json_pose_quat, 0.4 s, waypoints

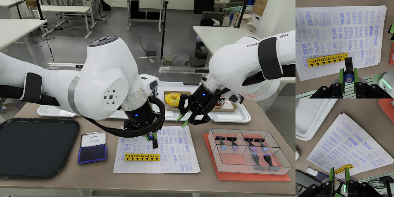R 373 -136 110, -6 47 -88, -74 -61 -27, 24. L 298 -20 118, 4 -34 -94, 5 -94 34, 23. Camera -65 3 573, 78 -1 -63, 1 -100 3
{"right": {"position": [0.373, -0.136, 0.110], "rotation": [0.209, -0.888, 0.389, 0.127], "gripper": 0.024}, "left": {"position": [0.298, -0.020, 0.118], "rotation": [0.171, 0.985, 0.029, 0.013], "gripper": 0.023}}

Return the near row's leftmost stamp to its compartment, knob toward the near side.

{"right": {"position": [0.369, -0.136, 0.152], "rotation": [0.224, -0.810, 0.508, 0.191]}, "left": {"position": [0.333, -0.056, 0.154], "rotation": [0.295, 0.955, 0.040, 0.016], "gripper": 0.000}}
